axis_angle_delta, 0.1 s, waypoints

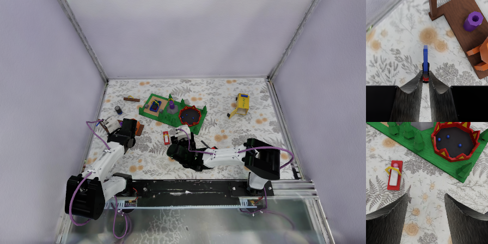R 227 33 113, 91 18 -39, 21 -98 3, 58. L 229 370 103, 46 65 -60, 76 -64 -11, 9. Camera -170 14 965, 51 2 -86, 0 -100 -2

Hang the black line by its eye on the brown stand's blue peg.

right position: 0.2 4.8 -0.1; rotation: 0.52 -0.62 -0.59 4.6; gripper: 5.7
left position: 1.5 4.8 1.5; rotation: 0.62 -0.71 0.33 9.0; gripper: 0.0
